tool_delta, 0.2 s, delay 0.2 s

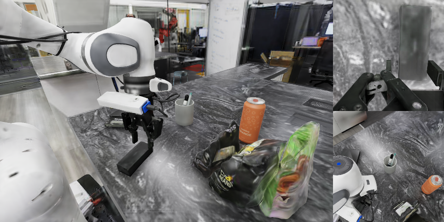R -89 327 425, -4 99 -11, -87 2 49, 57. Camera 385, -2 45 89, 100 4 0

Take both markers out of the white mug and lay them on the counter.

R444498467498489500492
